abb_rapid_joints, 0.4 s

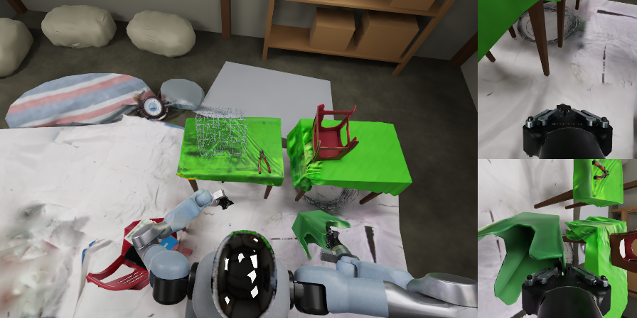R joints -55 -23 -45 133 10 -18 32, 283 -413 566, 70 -2 -71, 71 -8 70, 5. L joints 33 -56 28 -71 -12 20 35, 451 67 301, 19 -53 -82, -94 -33 -1, 0. Camera -4 18 1773, 47 2 -88, 7 -100 1
T_ROB_R: MoveAbsJ [-55.2,-23.2,-44.9,132.5,10.5,-17.9,31.5], vmax, fine, tool0;
T_ROB_R: g_MoveTo 5.4;
T_ROB_L: MoveAbsJ [33.4,-56.4,27.8,-71.1,-11.7,20.2,34.8], vmax, fine, tool0;
T_ROB_L: g_MoveTo 0.0;

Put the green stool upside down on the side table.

T_ROB_R: MoveAbsJ [-56.0,-37.6,-38.1,130.5,3.8,-11.5,22.6], vmax, fine, tool0;
T_ROB_R: g_MoveTo 0.0;
